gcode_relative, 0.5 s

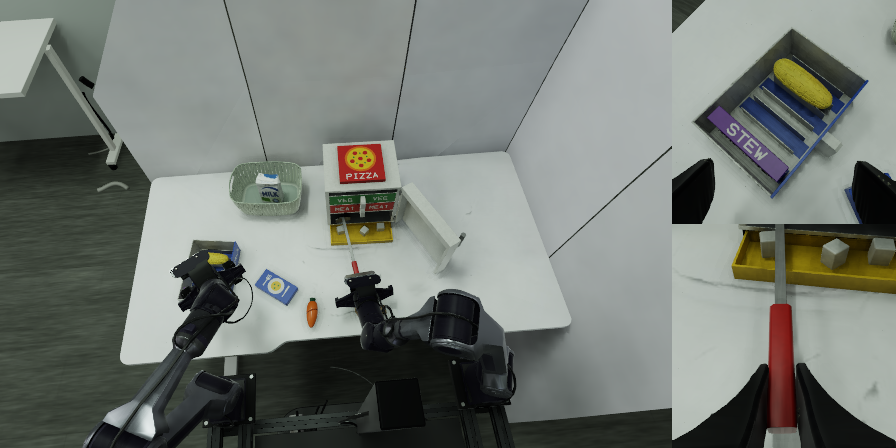R 267 -33 49, 83 11 -55, 14 -99 1, 14. L 242 324 179, 51 33 -79, 54 -84 0, 78. Camera -99 32 1038, 48 -1 -88, -7 -100 -2

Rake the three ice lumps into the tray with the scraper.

T1 G91 G1 X-13.5 Y0.5 Z-0.2 A0.0 B0.0 C0.0 S0.0
T2 G91 G1 X0.0 Y0.0 Z0.0 A0.0 B0.0 C0.0 S78.7
